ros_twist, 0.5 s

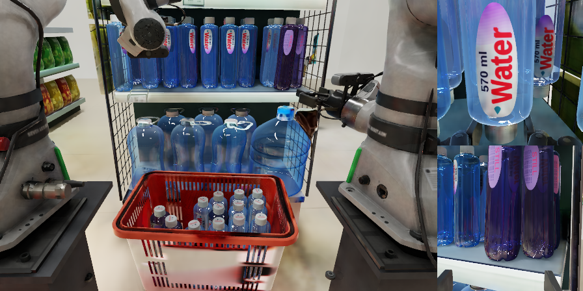R 441 -311 558, 91 39 10, 39 -92 0, 89. L 582 220 767, 96 24 12, -24 97 0, 46. Camera -424 -1 735, 92 -3 -39, -3 -100 1

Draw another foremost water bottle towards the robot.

right_twist: {linear: {x: 0.000, y: 0.000, z: 0.000}, angular: {x: 0.00, y: 0.00, z: 0.00}}
right_gripper: {position: 0.089}
left_twist: {linear: {x: 0.000, y: -0.001, z: 0.023}, angular: {x: 0.00, y: 0.01, z: 0.01}}
left_gripper: {position: 0.000}
